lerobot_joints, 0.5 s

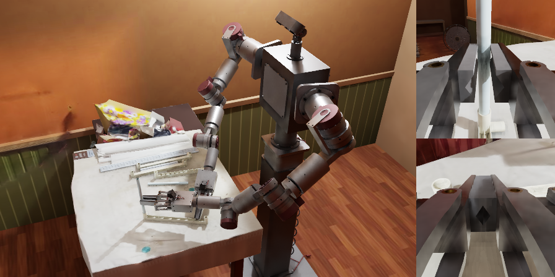R joints 155 -112 -156 -20 56 12 -2, 451 214 31, 50 74 -45, 83 -56 -1, 0. L joints 31 69 31 -55 55 53 -161, 646 128 105, 87 -48 -9, -48 -88 1, 11. Camera 868 1472 1321, -28 -77 -56, -94 34 0
{"right_j1.pos": 154.9, "right_j2.pos": -111.7, "right_j3.pos": -156.2, "right_j4.pos": -19.9, "right_j5.pos": 56.2, "right_j6.pos": 11.7, "right_j7.pos": -2.1, "right_grip.pos": 0, "left_j1.pos": 30.7, "left_j2.pos": 68.5, "left_j3.pos": 30.9, "left_j4.pos": -54.8, "left_j5.pos": 54.9, "left_j6.pos": 53.4, "left_j7.pos": -160.9, "left_grip.pos": 13}

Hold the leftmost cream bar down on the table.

{"right_j1.pos": 154.6, "right_j2.pos": -111.8, "right_j3.pos": -153.8, "right_j4.pos": -19.9, "right_j5.pos": 53.6, "right_j6.pos": 12.9, "right_j7.pos": -1.8, "right_grip.pos": 0, "left_j1.pos": 31.0, "left_j2.pos": 68.7, "left_j3.pos": 31.3, "left_j4.pos": -53.8, "left_j5.pos": 55.5, "left_j6.pos": 53.3, "left_j7.pos": -162.0, "left_grip.pos": 0}
